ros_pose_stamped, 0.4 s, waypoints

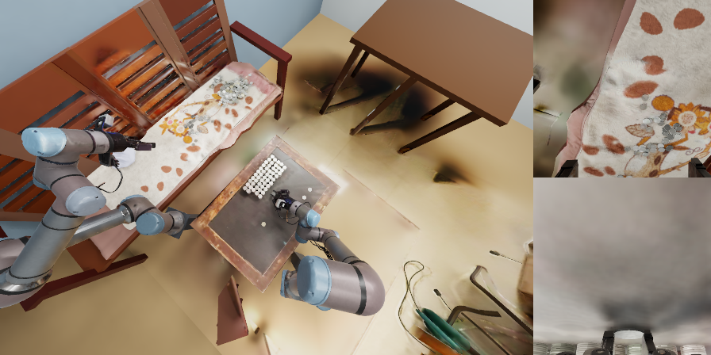R 397 -86 16, 26 77 -58, -95 33 0, 24. L 370 539 352, 48 1 -87, -1 100 1, 88. Camera 250 -94 989, 23 9 -97, 34 -94 0
right_pose: {position: {x: 0.3966, y: -0.0857, z: 0.0157}, orientation: {x: -0.515, y: 0.723, z: 0.269, w: 0.373}}
right_gripper: {position: 0.0243}
left_pose: {position: {x: 0.3703, y: 0.5395, z: 0.3517}, orientation: {x: -0.004, y: 0.968, z: 0.004, w: 0.250}}
left_gripper: {position: 0.0876}

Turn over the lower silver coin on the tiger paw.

right_pose: {position: {x: 0.3967, y: -0.0857, z: 0.0299}, orientation: {x: -0.515, y: 0.723, z: 0.268, w: 0.374}}
right_gripper: {position: 0.0128}
